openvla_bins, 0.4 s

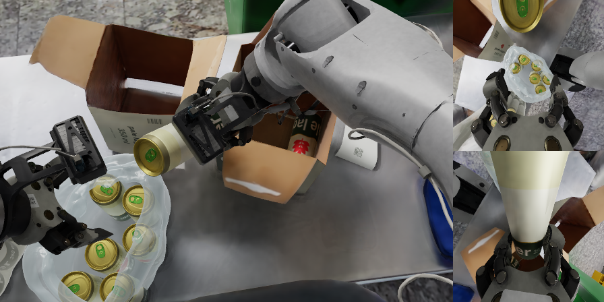R -43 -27 674, -62 44 65, -57 -82 2, 62. L -181 69 593, 45 2 89, 50 82 -28, 86. Camera 912, 0 -35 -94

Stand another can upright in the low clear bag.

99 157 123 105 104 169 68 128 128 128 128 128 128 181
